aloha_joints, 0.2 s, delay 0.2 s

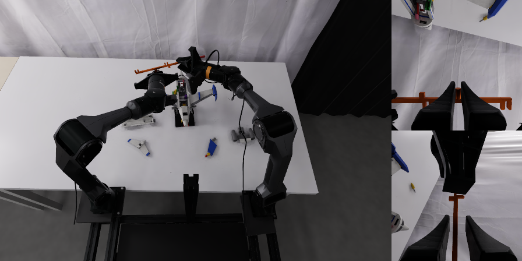R joints 15 110 -85 -85 -36 -14, 457 26 297, 51 83 -23, 13 18 97, 23. L joints -43 96 -68 78 44 70, 433 120 261, 90 13 -41, -21 97 -14, 8. Camera -191 -29 918, 49 -1 -87, 2 -100 2
[-0.753, 1.668, -1.188, 1.368, 0.766, 1.226, 0.08, 0.253, 1.912, -1.484, -1.479, -0.621, -0.243, 0.23]

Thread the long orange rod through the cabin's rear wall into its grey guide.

[-0.753, 1.668, -1.188, 1.368, 0.766, 1.226, 0.00, 0.262, 1.934, -1.502, -1.462, -0.602, -0.255, 0.23]
